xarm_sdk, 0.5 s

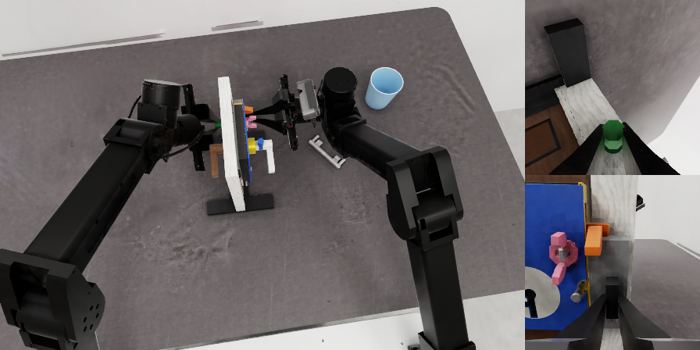R 521 -35 119, 3 100 -1, 100 -3 1, 10. L 521 48 98, 43 -51 -74, 86 -2 51, 15. Camera 149 -6 747, 35 -4 -94, -14 -99 -1
right.set_servo_cartesian([521.1, -34.6, 118.8, 134.6, -89.2, 133.6])
right.set_gripper_position(94)
left.set_servo_cartesian([521.5, 48.2, 98.4, 145.4, 25.8, 72.2])
left.set_gripper_position(146)

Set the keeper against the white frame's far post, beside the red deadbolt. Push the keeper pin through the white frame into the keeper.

right.set_servo_cartesian([518.1, -29.8, 118.8, 133.9, -89.2, 134.9])
right.set_gripper_position(0)
left.set_servo_cartesian([518.5, 35.3, 100.5, 145.9, 26.4, 71.8])
left.set_gripper_position(0)
